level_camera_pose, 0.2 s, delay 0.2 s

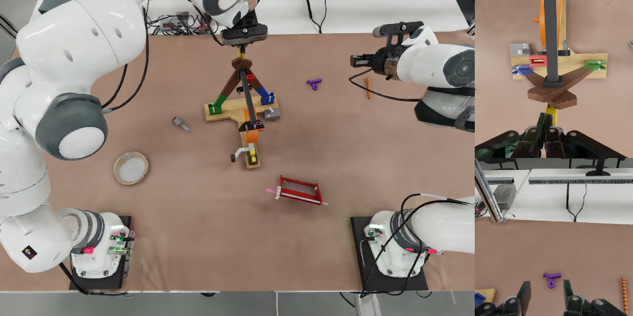R 397 614 580, -13 68 72, 99 2 16, 38. L 8 597 610, 4 99 12, -98 6 -16, 0. Camera 934, -1 94 35, 100 1 0
R599654395487568572599502516038 L502649402504599512402506484000

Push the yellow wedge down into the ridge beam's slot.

R599654395487568572599501516038 L502645402503599511402505483040
